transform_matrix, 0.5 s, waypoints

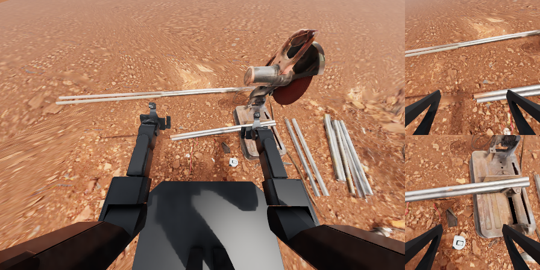R 573 -261 333, 62 -10 -77, -3 -99 11, 90. L 617 271 402, 86 9 -51, 2 -99 -13, 100. Base. Camera 217 24 906, 49 0 -87, 1 -100 0
right matrix: 0.781 -0.025 0.624 0.573 0.047 -0.994 -0.100 -0.261 0.623 0.107 -0.775 0.333; gripper: 0.090
left matrix: 0.514 0.020 0.858 0.617 -0.105 -0.991 0.086 0.271 0.851 -0.134 -0.507 0.402; gripper: 0.100
base: 0.000 0.000 0.000

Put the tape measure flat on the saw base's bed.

right matrix: 0.985 -0.093 0.144 0.513 -0.087 -0.995 -0.052 -0.238 0.148 0.039 -0.988 0.226
